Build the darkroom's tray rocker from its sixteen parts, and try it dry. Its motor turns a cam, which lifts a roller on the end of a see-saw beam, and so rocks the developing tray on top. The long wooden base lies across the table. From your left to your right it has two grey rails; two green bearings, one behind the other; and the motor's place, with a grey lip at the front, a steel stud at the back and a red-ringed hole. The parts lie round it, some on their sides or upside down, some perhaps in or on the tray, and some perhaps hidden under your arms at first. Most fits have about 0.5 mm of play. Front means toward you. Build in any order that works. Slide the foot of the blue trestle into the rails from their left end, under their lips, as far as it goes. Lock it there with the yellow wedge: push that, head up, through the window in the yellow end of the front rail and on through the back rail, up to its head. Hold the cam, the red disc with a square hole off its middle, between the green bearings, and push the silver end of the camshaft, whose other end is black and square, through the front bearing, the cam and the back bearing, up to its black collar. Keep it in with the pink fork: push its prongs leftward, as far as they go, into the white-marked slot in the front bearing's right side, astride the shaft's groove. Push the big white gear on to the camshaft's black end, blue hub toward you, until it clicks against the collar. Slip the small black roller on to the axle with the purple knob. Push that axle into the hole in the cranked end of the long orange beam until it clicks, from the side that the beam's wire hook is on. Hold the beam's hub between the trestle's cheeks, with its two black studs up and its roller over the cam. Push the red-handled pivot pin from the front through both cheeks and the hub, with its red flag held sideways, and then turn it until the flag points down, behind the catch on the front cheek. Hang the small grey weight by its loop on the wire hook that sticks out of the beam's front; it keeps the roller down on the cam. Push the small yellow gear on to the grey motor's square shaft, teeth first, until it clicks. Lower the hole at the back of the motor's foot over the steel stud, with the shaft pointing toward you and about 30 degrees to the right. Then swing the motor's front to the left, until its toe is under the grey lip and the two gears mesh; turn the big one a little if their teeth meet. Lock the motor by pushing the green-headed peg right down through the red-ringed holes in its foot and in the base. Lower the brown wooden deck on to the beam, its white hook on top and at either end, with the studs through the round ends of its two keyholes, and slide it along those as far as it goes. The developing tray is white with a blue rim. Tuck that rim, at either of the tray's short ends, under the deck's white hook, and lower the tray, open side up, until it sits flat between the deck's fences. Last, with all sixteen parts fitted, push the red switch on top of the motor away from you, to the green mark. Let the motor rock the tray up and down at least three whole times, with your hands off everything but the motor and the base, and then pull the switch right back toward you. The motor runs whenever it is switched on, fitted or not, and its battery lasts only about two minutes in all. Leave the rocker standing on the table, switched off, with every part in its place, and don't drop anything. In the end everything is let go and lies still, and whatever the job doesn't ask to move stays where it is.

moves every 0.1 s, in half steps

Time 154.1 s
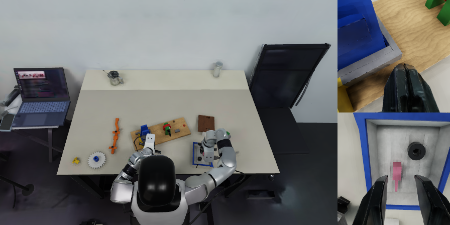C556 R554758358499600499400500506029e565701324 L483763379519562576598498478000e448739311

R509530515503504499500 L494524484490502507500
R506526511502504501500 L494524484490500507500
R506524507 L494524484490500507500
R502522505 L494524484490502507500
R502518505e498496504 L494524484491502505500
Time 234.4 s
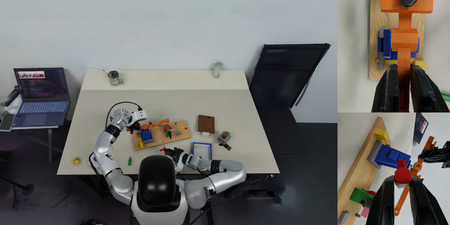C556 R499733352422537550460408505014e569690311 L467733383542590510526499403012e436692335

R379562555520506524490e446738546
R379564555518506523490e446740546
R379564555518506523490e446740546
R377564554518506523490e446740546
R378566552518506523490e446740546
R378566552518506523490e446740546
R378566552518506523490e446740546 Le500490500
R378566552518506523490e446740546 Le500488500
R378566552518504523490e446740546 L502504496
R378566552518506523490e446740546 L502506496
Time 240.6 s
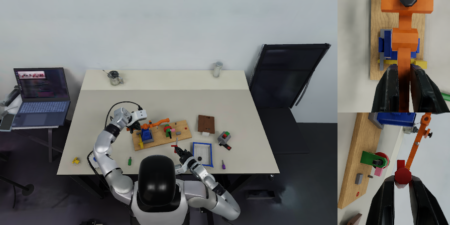C556 R512733356443526578471405510014e567722284 L467733383542590510526499403012e436691335

R436534502496480500490
R418530507498476504490
R444532497496482500490
R444532497496482498490
R436528500500478500490
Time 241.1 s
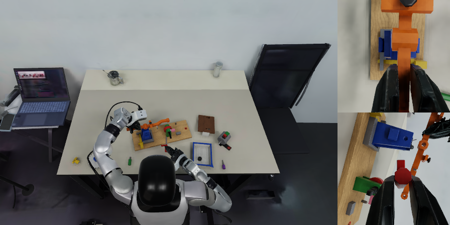C556 R498736359432523569473404505014e562730293 L467733383542590510526499403012e436691335

R423524505502476501490
R444528497499480497490
R454526495499484497490
R460524495501484498490
R458518496503484499490
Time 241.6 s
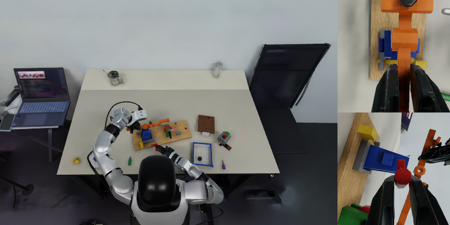C556 R486739361423520561475403499014e556734301 L467733383542590510526499403012e436691335

R467518496501486498490
R472516494501490498490
R476514494501490498490
R478512495501492498490
R481510494501492498490
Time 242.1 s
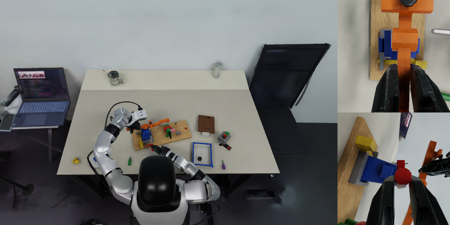C556 R481741361420519557475403497014e553735305 L467733383542590510526499403012e436691335

R481510494501492498490
R483508494501492498490
R487508494501494498490
R492506494
R496506494
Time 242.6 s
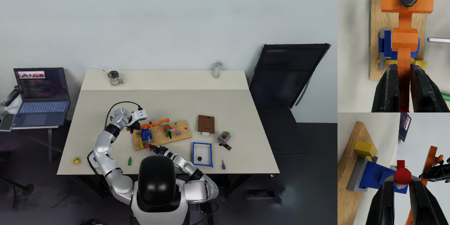C556 R479742362418519555475403496014e551735307 L467733383542590510526499403012e436691335

R497504492
R497504492
R497502492
R498502495
R498500495
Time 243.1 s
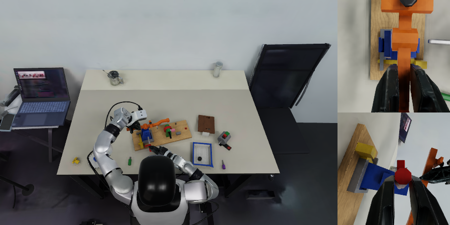C556 R478742361418519554474403495014e552735307 L467733383542590510526499403012e436691335

hold
hold
hold
hold
L500504500507500503490
L499508502514500504490
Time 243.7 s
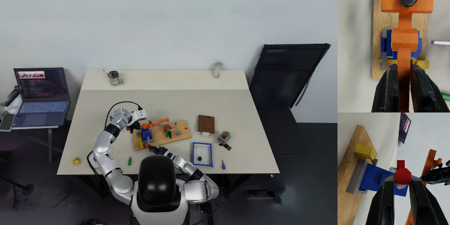C556 R478742360418519554475403495014e552735307 L467733384540591513526502403012e436691335

L497512501517500506490
L497514501516498503490
L500512500510498502490
L501512498
L503514499
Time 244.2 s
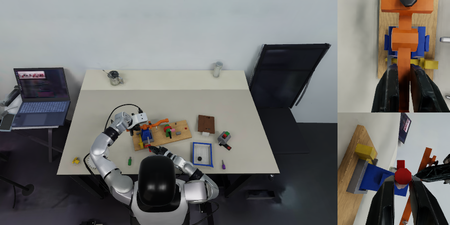C556 R478742360418519554474403495014e552735307 L466736384537590521526511404012e433692333

L503516499
L502510496
L504506495
L503504493
L501504492
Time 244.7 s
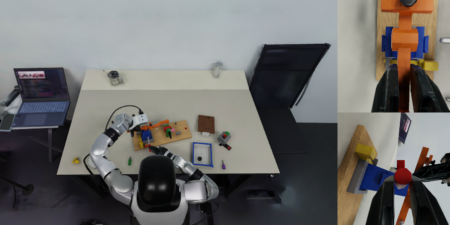C556 R478742360418519554474403495014e552735307 L467737384537590521526512404012e433693333

L501506494495500498490
L499508497491500496490
L498512499487500494490
L498514499486500496490
L498516499490500498490
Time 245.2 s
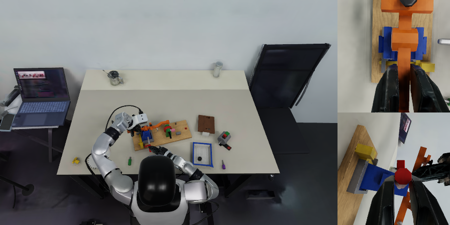C556 R478742360418519554474403495014e552735307 L467739384540590515526505404012e434694334

L496518498492500499490
L498518499
L498520499
L498520499496500500490
L498518499
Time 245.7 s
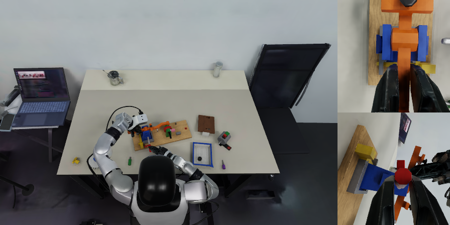C556 R478742360418519554474403495014e552735307 L467741384541590513526502403012e435695335

L496514498
L496510498
L496506498
L496506498
L497506497
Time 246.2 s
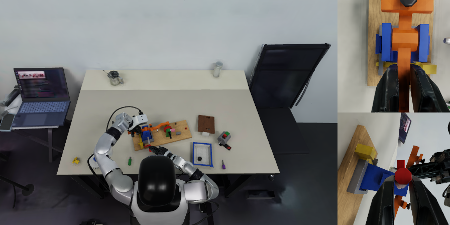C556 R478742360418519554474403495014e552735307 L467743384541590512526501403012e436696335

L497506497
L498504499
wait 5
R499500506500498500490 L498500499
R495500511502496501490
R493500515
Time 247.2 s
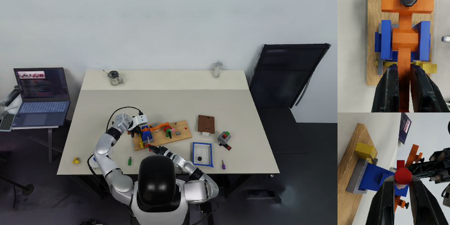C556 R478742362417519553474404494014e551735308 L467743384541591512526501403012e436696335

R493498516499496502490 L496500498
R491496516499494502490
R493498516501494503490
R495498511
R496498505
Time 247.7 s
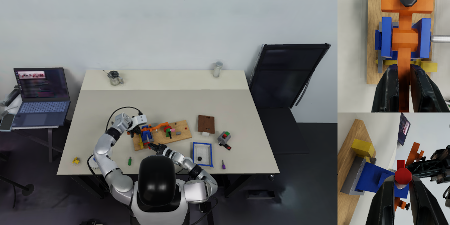C556 R477743364416519551474404492014e551734311 L466743384541591512526501404012e435696335

R497496501
R497494501
R497496501
R497496501
R497496501
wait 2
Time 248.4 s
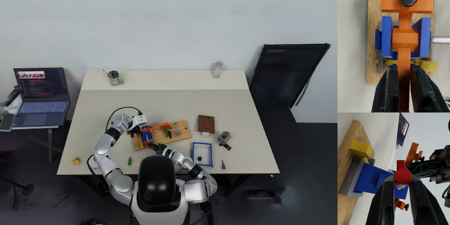C556 R476742364416518550475403492014e550734312 L466743384541591512526501404012e435696335

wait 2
R498498504
R498498505 L502500501
R499500508
R499502508
R499500508
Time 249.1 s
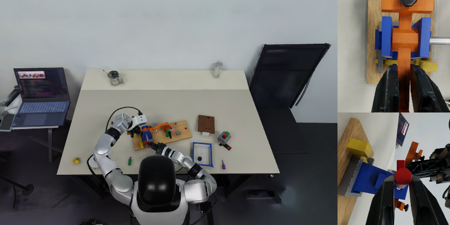C556 R476742366415518550475403492014e550734313 L466743384541591512526501404012e435696335

R499500508
R499500508
R499500508
R499500508
R499500508
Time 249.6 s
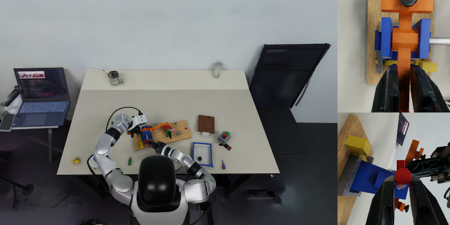C556 R476742367416518550475403492014e549733314 L466743384541591512526501404012e435696335

R499500508
R498500510
R498500510
R498500510
R498500510
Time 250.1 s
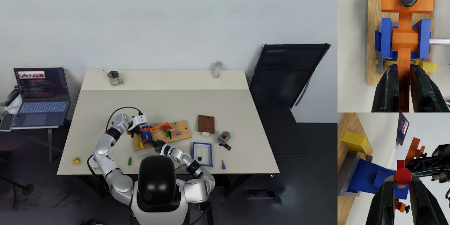C556 R475742369416518550475403492014e548733316 L466743384541591512526501404012e435696335

R498500510
R499500508
hold
hold
hold
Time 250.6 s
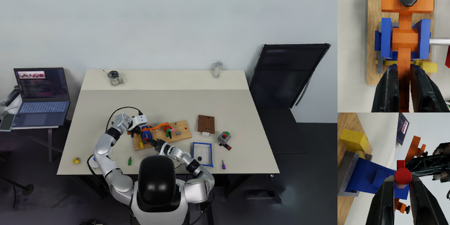C556 R475742371415518550475403492014e547733317 L466743384541591512526501404012e435696335

hold
R500500504
R498500510
R496500514
R496500514
R497500512
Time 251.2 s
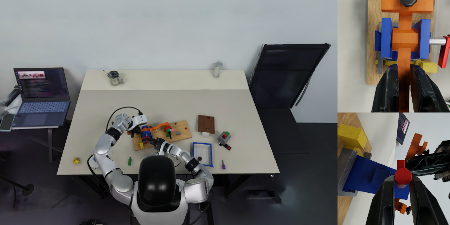C556 R474742373416518550475404492014e546732318 L466743384541591512526501404012e435696335

R497500512
R496500514
R496500514
R497500512
R498500510
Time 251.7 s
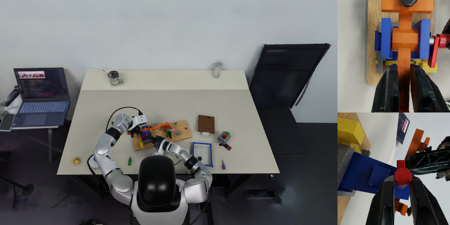C556 R473742375416518550475403492014e545731321 L466743384541591512526501404012e435696335

R498500510
R498500510
R498500510
R498500510
R498502505
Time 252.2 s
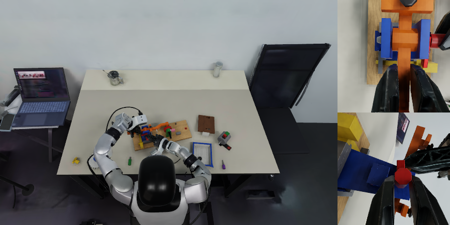C556 R473742377415518550475403492014e544731322 L466743384541591512526501404012e435696335

hold
hold
hold
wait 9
R500502504504502482490
R500502504509502467490
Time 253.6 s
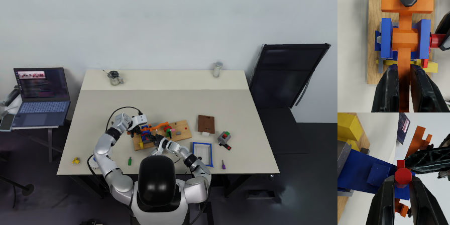C556 R473742377415518550474404492014e544730322 L466743384541591512527501404012e435696335

R499502502512500455490
R499504502514500454490
R501504503514502454490
R501504503514502454490
R503504503514502454490
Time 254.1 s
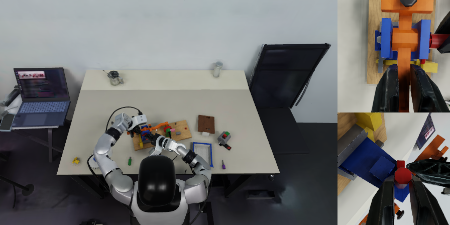C556 R473742377427543552441421484014e544726327 L466743384540591512527501404012e435696335

R504506502514500454490
R504506502514500454490
R504506502514502454490
R502506501514502454490
R504506502514500454490
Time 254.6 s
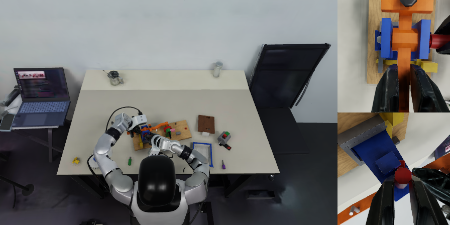C556 R473743378445560558418447477014e540721333 L466743384540591512527501404012e435696335

R503504503514500454490
R503506503512500455490
R505506504512500455490
R504506502513500456490
R504506502513500456490
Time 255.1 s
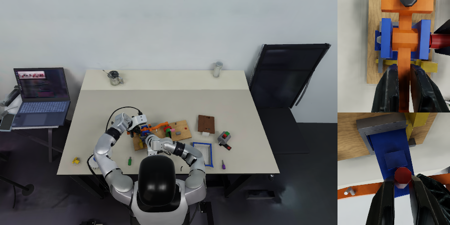C556 R473743378467570564406480474014e533716337 L466743384540591512527501404012e435696335

R504506502513500456490
R504506502509498471490
R501504503504498486490
R499504502
R501504503
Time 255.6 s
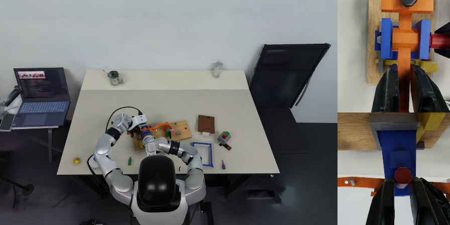C556 R474743378478571567404496473014e528713339 L466743384540591512527501404012e435696335

R501504503
R501504503
R501504503
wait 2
R499504502
R499504502
R501504503
hold
R499504502500500500516 L500500500500500500516
R499504502500500500516 L500500500500500500516
R501502503500500500512 L500500500500500500512
R505498504
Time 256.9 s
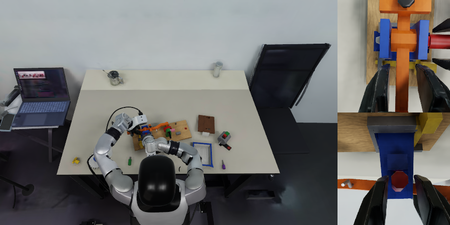C556 R473744377478572566404496472028e528714339 L466743384541591512526501403026e435696335

R503498503
R503498503
hold
R504484486 L490482498
R510470474 L483464494
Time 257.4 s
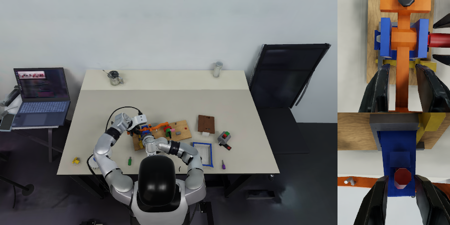C556 R474743378478571567404496472028e528714339 L466743384541591512526501403026e435696335

R510460463 L479450493
R510460458 L477448492
R531480466488512503518 L485468495
R555498475479524508518e542492499 L490486498
R572510482471532511510e554490496
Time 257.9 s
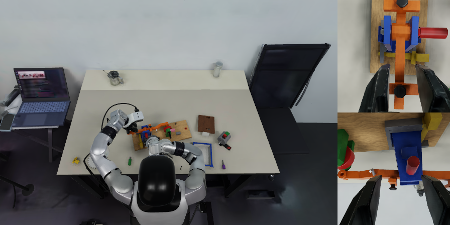C556 R480737371481574565402494479043e533713339 L463734382541590512526501403026e433692333

R573516480470534513500
R564518474467530514500
R568514480470534513500
R568512480470532513500
R567516478469534515500
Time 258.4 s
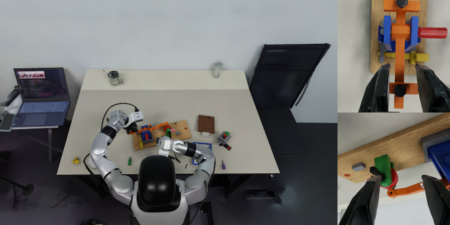C556 R498741368491586550402483511044e547712335 L463734382541590511526501403026e433691333

R569516478469534515500
R564512479469534515500e555476476
R567512482469534515500e555468475
R568516480469534515500
R563518476467532514500
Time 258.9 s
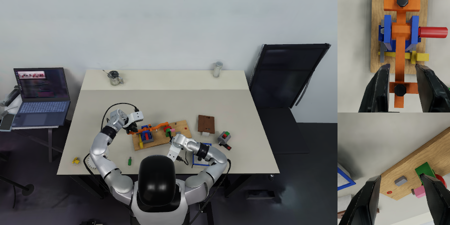C556 R515744364494594533411481540044e559707329 L462734382541590512526501403026e433691333

R565514481469532515500
R568512485471534515500e542464466
R568512485471534515500e540458465
R570514481469536515500
R564518479467534516500
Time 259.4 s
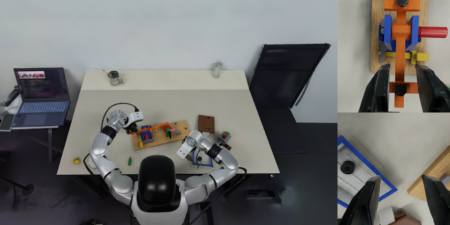C556 R531747361491599514426484566044e567701322 L462734382541591512526501403026e433691333

R568516480467536514500
R568512485471536515500
R566510486472534514500e512480483
R559508487476530513500e508480488
R547508488480524511500
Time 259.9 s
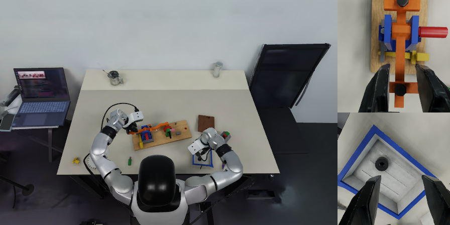C556 R545750358485599497445494583044e570699317 L462734382541591512526501403026e433691333

R533518486482520510500
R525520489486514507500
R518522489489512504500
R513518491492510503500
R512516492492508503500
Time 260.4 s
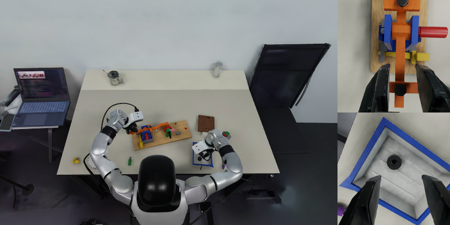C556 R549753356481598492452498588044e570700317 L462734382541591512526501403026e433691333

R511514494494508504500e498492504
R512514492494508504500e498492504
R513514491492510503500
R508512493494508504500
R504506495497504503500
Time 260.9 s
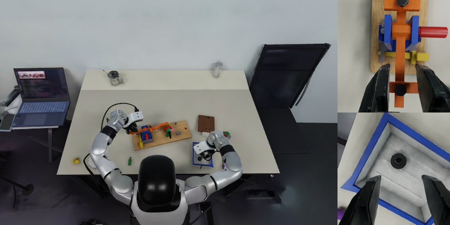C556 R551756356480597489456501590044e570699318 L462734382541591512526501403026e433691333

R502502496
hold
hold
hold
hold
hold
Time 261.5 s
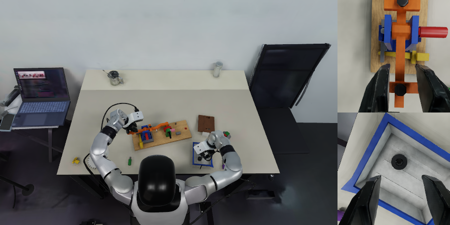C556 R551756355479597489456501590044e570699318 L462734382541591512526501403026e433691333

hold
hold
R500516496501502503500
R496528494
R494530495
R495526498
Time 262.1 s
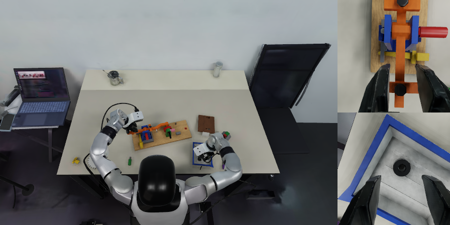C556 R550760354476597489458500591044e570701317 L462734382541591512526501403026e433691333

R496524498
R496522498500500500500
R496520498
R498518499
R496518498
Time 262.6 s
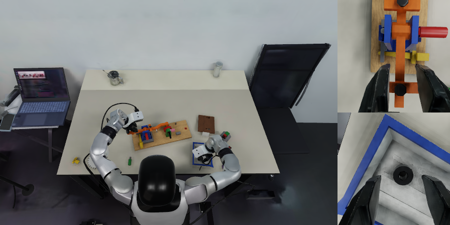C556 R549764354476596489458500591044e569703318 L462734382541591512526501403026e433691333

R498518499
R498512499
R500506500
R500502500501500498460
R500502500501500498460
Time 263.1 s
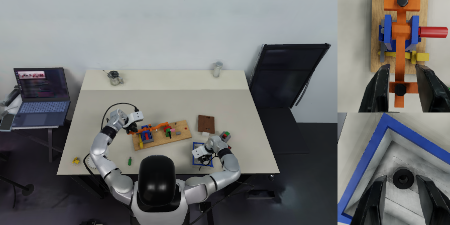C556 R549766354476596489458500591027e569704318 L462734382541591512526501403026e433691333

R502502501501500498469
R502502501501500498479
R502502501500500500479
R500500500500500500479
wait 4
R496460500
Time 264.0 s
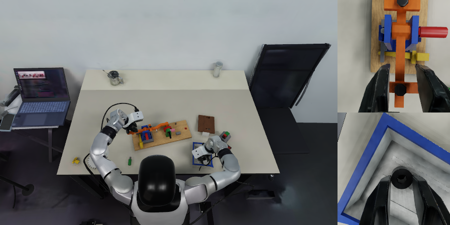C556 R549766354477597489458500591021e569703318 L462734382541591512526501403026e433691333

R491418500
R453426503501504503490
R424458507502510505490
R414488505500512504490
R415492508501512503490
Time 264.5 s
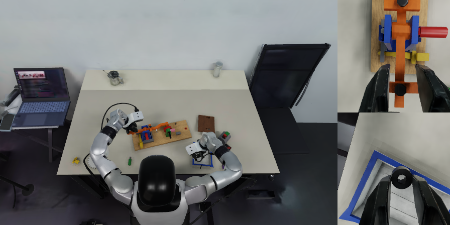C556 R539757354477597490463500593021e569700319 L462734382541591512526501403026e433691333

R415496508504512502490
R421498506502512501490
R421500506502512501490
R420498508503514499490
R421500506503512499490
